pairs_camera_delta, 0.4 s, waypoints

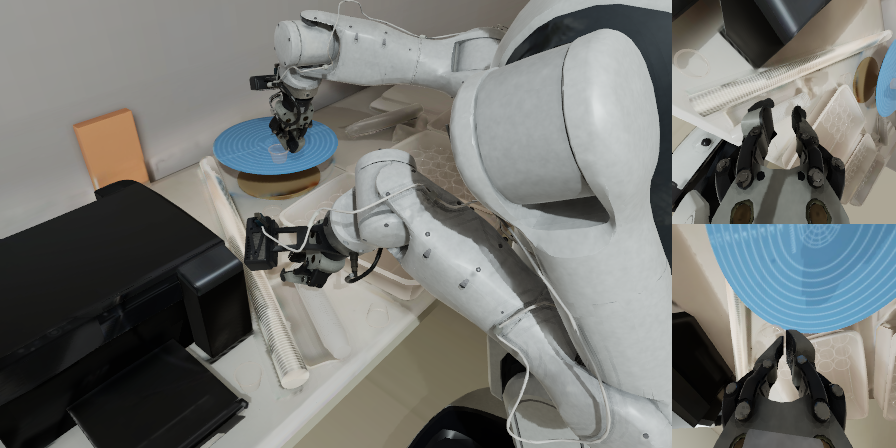R -106 -167 1071, -23 63 74, 86 -23 46, 2. L -61 70 784, -51 40 76, -4 -90 44, 23. Camera 664, 0 -80 -59

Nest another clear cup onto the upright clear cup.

R: position x=-21 y=+78 z=-29 rotation rx=-1.4 ry=-1.4 rz=+1.7 grip=-2 | L: position x=-20 y=+74 z=-37 rotation rx=-8.7 ry=-5.5 rz=-7.3 grip=+1
